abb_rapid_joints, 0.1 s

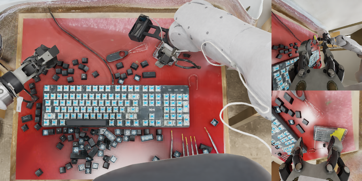R joints 19 -91 -74 -62 41 -21 26, 514 -104 52, 10 19 -98, 83 -56 -3, 85. L joints 54 -33 -36 -85 -35 -23 -20, 503 201 178, 62 -76 -20, -17 -38 91, 35. Camera 190 18 1005, 22 -2 -97, -11 -99 0
T_ROB_R: MoveAbsJ [19.5,-90.9,-74.0,-61.8,41.2,-21.2,26.2], vmax, fine, tool0;
T_ROB_R: g_MoveTo 84.6;
T_ROB_L: MoveAbsJ [54.5,-32.9,-36.1,-85.0,-34.6,-22.6,-19.7], vmax, fine, tool0;
T_ROB_L: g_MoveTo 34.9;

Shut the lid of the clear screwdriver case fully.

T_ROB_R: MoveAbsJ [13.0,-87.9,-70.3,-52.4,41.5,-28.5,31.2], vmax, fine, tool0;
T_ROB_R: g_MoveTo 84.7;
T_ROB_L: g_MoveTo 35.6;
